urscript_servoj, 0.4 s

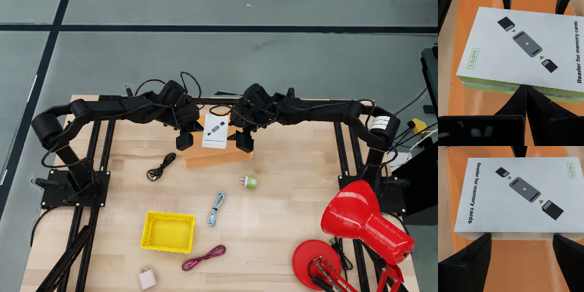R joints -30 108 69 -12 -17 -20, 197 -18 100, 5 68 -73, 100 -7 0, 49. L joints 39 95 53 -8 23 25, 200 89 101, 5 -71 -70, -100 -8 1, 0. Camera -306 21 1031, 43 0 -90, 2 -100 1
servoj([-0.5160, 1.8797, 1.2129, -0.2109, -0.2956, -0.3463]) # right
rq_move(97) # right
servoj([0.6761, 1.6611, 0.9336, -0.1370, 0.4063, 0.4282]) # left
rq_move(255) # left

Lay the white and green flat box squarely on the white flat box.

servoj([-0.5166, 1.8823, 1.2099, -0.2008, -0.2952, -0.3440]) # right
rq_move(96) # right
servoj([0.6842, 1.6625, 0.9273, -0.1314, 0.4118, 0.4351]) # left
